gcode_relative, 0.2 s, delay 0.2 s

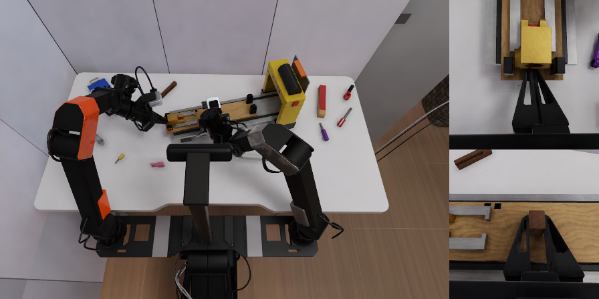R 393 -8 80, 87 21 -45, 23 -97 0, 16. L 356 156 77, 14 -69 -71, -97 -24 5, 1. Camera -178 -37 896, 46 -2 -89, -1 -100 2

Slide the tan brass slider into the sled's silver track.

T1 G91 G1 X0.0 Y0.0 Z0.0 A0.0 B0.0 C0.0 S0.0
T2 G91 G1 X1.4 Y-6.4 Z0.8 A0.0 B0.0 C0.0 S1.6
